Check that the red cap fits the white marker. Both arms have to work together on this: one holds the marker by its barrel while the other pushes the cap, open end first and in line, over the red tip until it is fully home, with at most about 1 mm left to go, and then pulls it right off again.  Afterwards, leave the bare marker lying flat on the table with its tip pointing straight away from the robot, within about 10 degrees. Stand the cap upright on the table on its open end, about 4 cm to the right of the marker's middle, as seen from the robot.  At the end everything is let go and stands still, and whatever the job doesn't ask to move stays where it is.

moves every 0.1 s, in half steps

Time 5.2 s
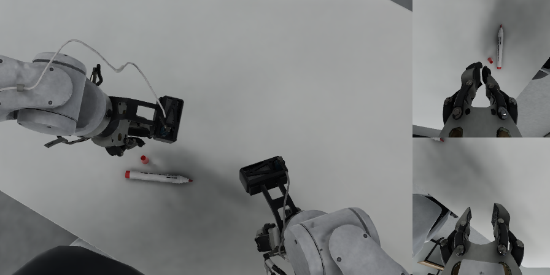C580 R524740251484598511594512533048e582674181 L467742292543590493486499401000e373652288

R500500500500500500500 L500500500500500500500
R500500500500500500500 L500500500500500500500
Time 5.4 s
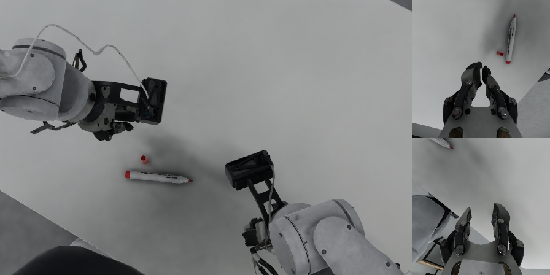C580 R521740252482598511593513536048e581675185 L463744297540591497490501400000e370650286

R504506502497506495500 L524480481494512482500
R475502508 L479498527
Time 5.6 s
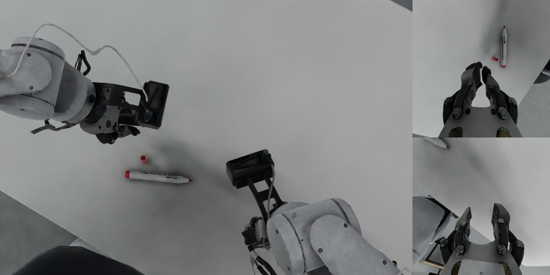C580 R522740252484598511594511533048e580676186 L466741294547588492485499401000e369650286

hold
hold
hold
